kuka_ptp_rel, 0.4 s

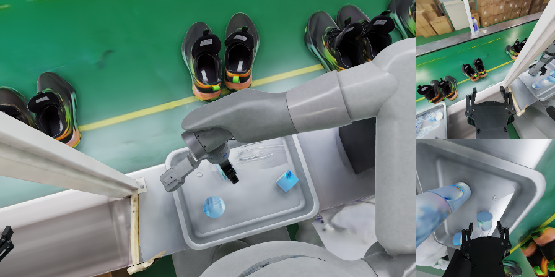R joints 107 12 -119 -102 55 57 50, 287 -27 58, -14 -13 -98, 95 27 -18, 70. L joints 69 47 -106 -123 -55 58 -63, 262 422 340, 76 -30 -58, -38 -92 -3, 70. Camera 180 50 942, 21 -6 -98, -29 -96 0

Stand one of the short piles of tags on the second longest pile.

R: PTP_REL {A1 1.39, A2 -1.51, A3 -2.77, A4 0.15, A5 4.27, A6 -2.14, A7 -3.51}
R: GRIP(70.4)
